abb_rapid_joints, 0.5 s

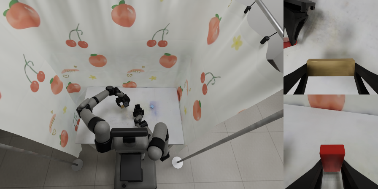R joints 29 21 -29 -120 0 18 17, 414 -29 43, 90 19 -40, 21 -98 2, 28. L joints -53 35 -65 -81 -17 -30 -76, 406 85 117, -28 -14 -95, -47 88 0, 71. Camera -199 -46 1370, 50 -2 -87, -2 -100 1
T_ROB_R: MoveAbsJ [28.5,20.8,-28.7,-119.8,-0.5,18.0,17.4], vmax, fine, tool0;
T_ROB_R: g_MoveTo 28.3;
T_ROB_L: MoveAbsJ [-53.0,35.2,-65.0,-80.7,-17.0,-29.5,-76.0], vmax, fine, tool0;
T_ROB_L: g_MoveTo 71.4;

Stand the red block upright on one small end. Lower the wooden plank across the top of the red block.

T_ROB_R: MoveAbsJ [33.2,14.4,-26.4,-117.5,-7.1,14.5,14.7], vmax, fine, tool0;
T_ROB_R: g_MoveTo 17.2;
T_ROB_L: g_MoveTo 60.4;
